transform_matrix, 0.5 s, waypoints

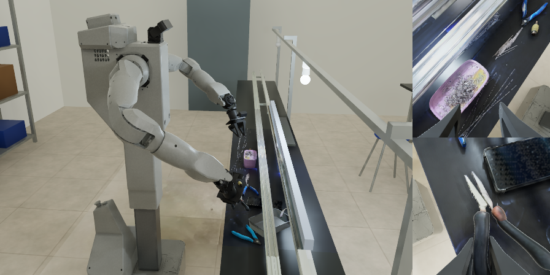R 500 -367 54, 25 53 -81, 90 -43 0, 17. L 527 187 180, 38 -52 -77, -81 -59 0, 41. Base. Head 0 57. Camera 489 -1790 880, -8 94 -34, 100 8 0
right matrix: 0.346 0.904 0.252 0.500 0.734 -0.428 0.527 -0.367 0.585 0.003 -0.811 0.054; gripper: 0.017
left matrix: 0.454 -0.806 0.380 0.527 -0.618 -0.592 -0.518 0.187 0.642 0.001 -0.767 0.180; gripper: 0.041
base: 0.000 0.000 0.000
head: 0.000 1.001

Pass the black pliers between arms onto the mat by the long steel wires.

right matrix: 0.287 0.929 0.233 0.515 0.751 -0.369 0.548 -0.176 0.595 0.018 -0.803 0.096; gripper: 0.000
left matrix: 0.192 -0.962 0.195 0.519 -0.669 -0.274 -0.691 0.042 0.718 0.002 -0.696 0.154; gripper: 0.040
